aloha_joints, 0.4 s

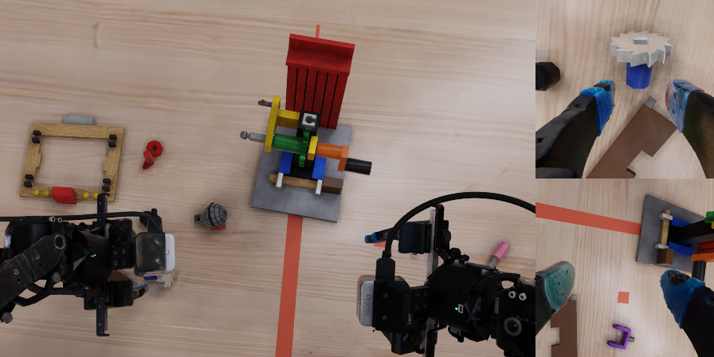R joints 19 68 -61 114 4 21 -8, 212 -86 160, 31 61 -73, 91 5 42, 59. L joints -19 -54 59 78 -10 -38 11, 215 184 30, 12 -38 -92, -99 -16 -6, 34. Camera 45 9 909, 33 3 -94, 9 -100 0
[-0.324, -0.938, 1.024, 1.365, -0.178, -0.661, 0.194, 0.37, 0.324, 1.194, -1.069, 1.983, 0.075, 0.371, -0.141, 0.64]

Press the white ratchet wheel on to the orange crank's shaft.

[-0.372, -0.889, 1.106, 1.296, -0.167, -0.621, 0.158, 0.36, 0.324, 1.194, -1.069, 1.983, 0.075, 0.371, -0.141, 0.65]
